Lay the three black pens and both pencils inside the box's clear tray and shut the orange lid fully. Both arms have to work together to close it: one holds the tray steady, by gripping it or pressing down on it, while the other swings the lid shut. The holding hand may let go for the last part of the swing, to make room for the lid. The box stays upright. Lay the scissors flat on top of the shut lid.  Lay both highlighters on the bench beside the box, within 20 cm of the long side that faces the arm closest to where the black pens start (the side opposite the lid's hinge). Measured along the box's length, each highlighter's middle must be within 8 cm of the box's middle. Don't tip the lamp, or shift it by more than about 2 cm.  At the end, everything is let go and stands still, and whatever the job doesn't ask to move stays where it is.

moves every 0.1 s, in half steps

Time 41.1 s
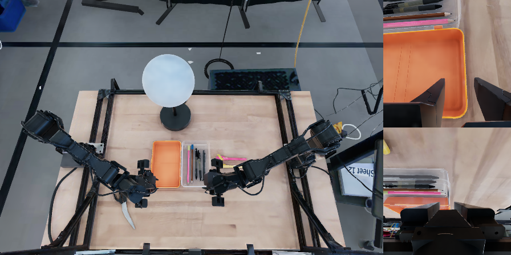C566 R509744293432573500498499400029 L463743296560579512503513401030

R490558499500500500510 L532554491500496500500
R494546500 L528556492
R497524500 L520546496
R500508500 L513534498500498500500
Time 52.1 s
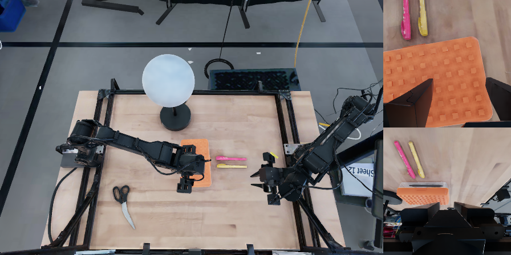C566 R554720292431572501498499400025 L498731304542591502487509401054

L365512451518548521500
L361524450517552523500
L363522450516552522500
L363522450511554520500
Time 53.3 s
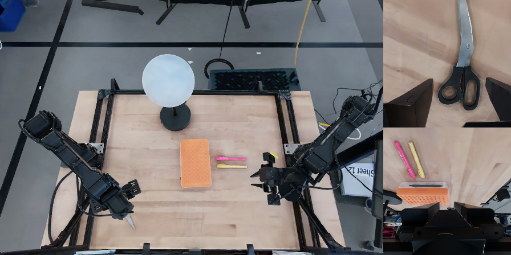C566 R554720292431572501498499400025 L428741279504600496410502457054

L491500495
hold
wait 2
L498524499503500503491
L496550499507498504491
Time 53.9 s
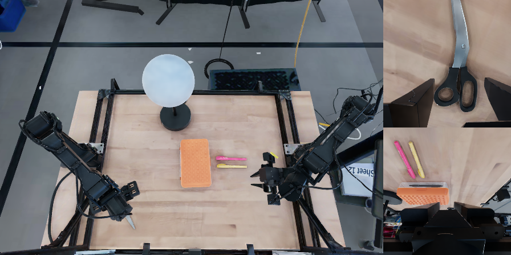C566 R554720292431572501498499400025 L427744279502600497409501459048

L494566500512498505494
L494566500512498505500
L496550499507500504500
L496536499506500502500
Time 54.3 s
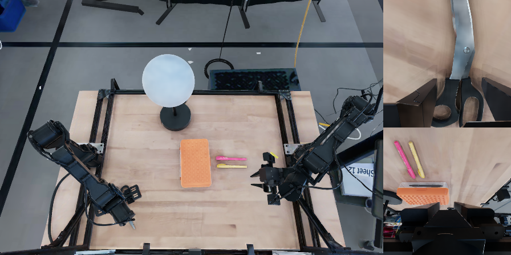C566 R554720292431572501498499400025 L425754279500600503409501458045

L497518500
L499506502
hold
hold
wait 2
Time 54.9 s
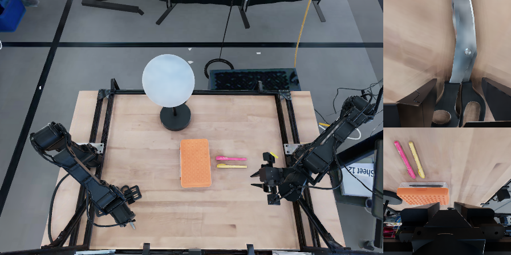C566 R554720292431572501498499400025 L425757279499600504409501458045

L501500498500500500460
L500502500500500500460
L500502500500500500469
L499502502502500501469
L500472500502500501469
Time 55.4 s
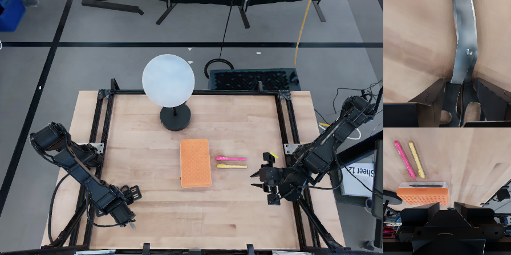C566 R554720292431572501498499400025 L425756279499600504409501458032

L501444498
L510406506498502499490
L522384511
L563410534500510497490
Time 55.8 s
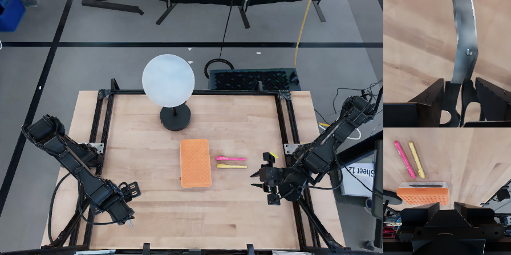C566 R554720292431572501498499400025 L428740279500600504409501458032

L598450559501516496490
L618476569500518494490
L618482569501518496490
L617486570501518496490
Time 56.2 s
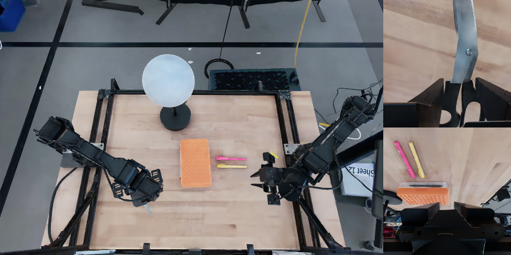C566 R554720292431572501498499400025 L452733293502600503405502470032

L618486571501518496490
L620486570501518496490
L620484570501518496490
L618484569501520496490
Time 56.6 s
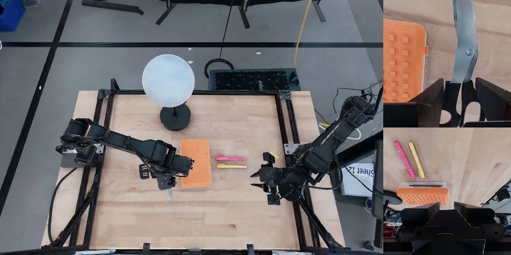C566 R554720292431572501498499400025 L476730307505600502402505483032

L618484569501520496490
L617486570501518496490
L617486570501518496490
L591516553501514496490
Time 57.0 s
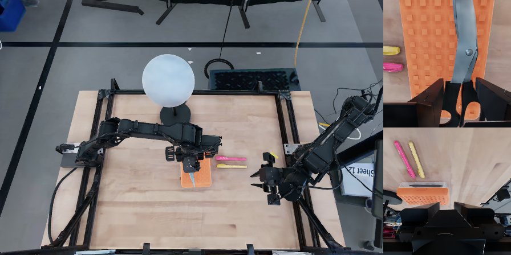C566 R554720292431572501498499400025 L499729320507600501400508495033

L565548538501510496490
L534556516
L512546505
L502522501
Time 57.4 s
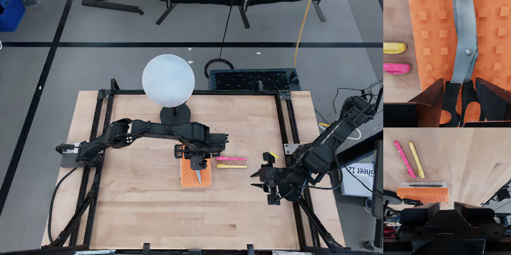C566 R554720292431572501498499400025 L504739324508600501400508498033

L500508500
hold
hold
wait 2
L500498500502500501518
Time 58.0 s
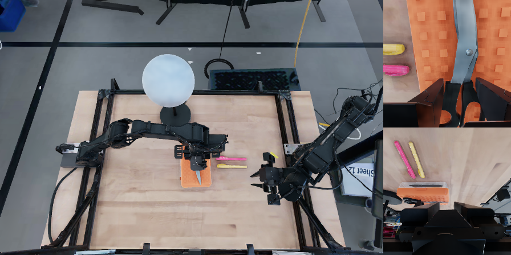C566 R554720292431572501498499400025 L504739324508600501400508498033

L500498500500500503518
L500468500500500497516
L497440500500500494500
L453426499500500500500
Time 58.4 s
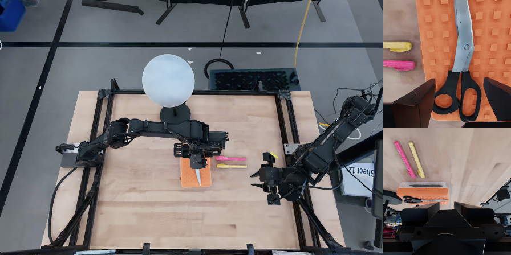C566 R554720292431572501498499400025 L503732323510600501400510499049

L408426496501500508500
L372456497501500511500
L359478494501500508500
L368492496499500507500
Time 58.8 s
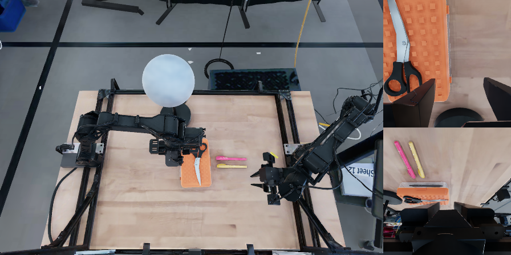C566 R554720292431572501498499400025 L479722323504600501400504499049

L382492495499500507500
L416492496
L439494497
L469498499
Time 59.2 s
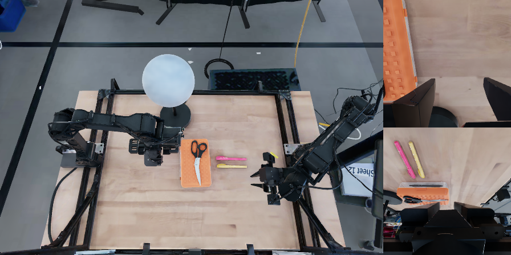C566 R554720292431572501498499400025 L463720322502600501400502499049

L490498499
hold
hold
hold
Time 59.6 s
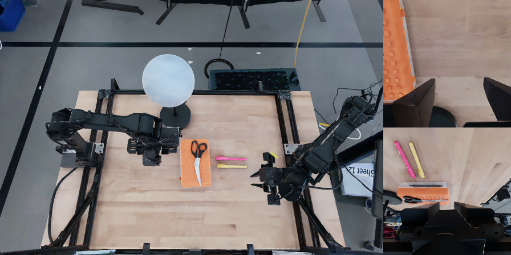C566 R554720292431572501498499400025 L462720322502600501400502499049

hold
hold
hold
hold
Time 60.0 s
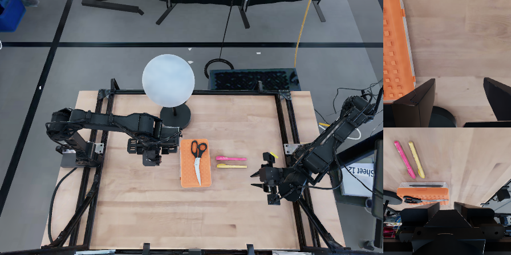C566 R554720292431572501498499400025 L462720322502600501400502499049

hold
hold
hold
hold
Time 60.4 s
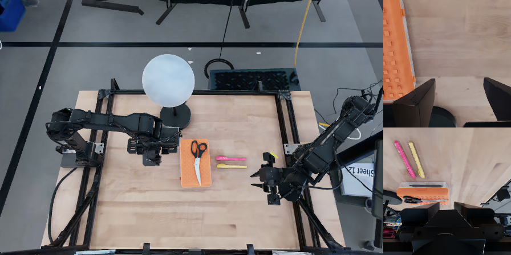C566 R554720292431572501498499400025 L462720322502600501400502499049

done
